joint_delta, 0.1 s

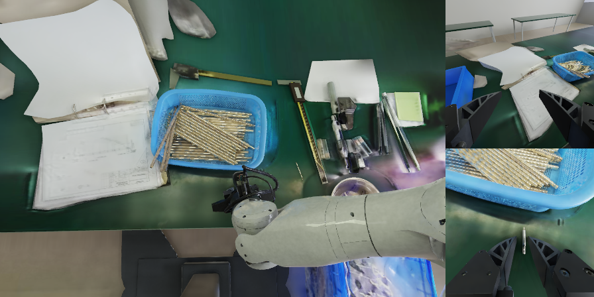R joints -9 -52 -49 -114 120 -12 -49, 328 -125 14, 42 8 -90, 19 -98 0, 23. L joints 103 -72 -141 -114 15 36 -82, 365 412 229, 76 -31 -57, -39 -92 -4, 80. Camera 242 -78 769, 26 -1 -96, -2 -100 0

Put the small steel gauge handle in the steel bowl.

R492496499510496496504499
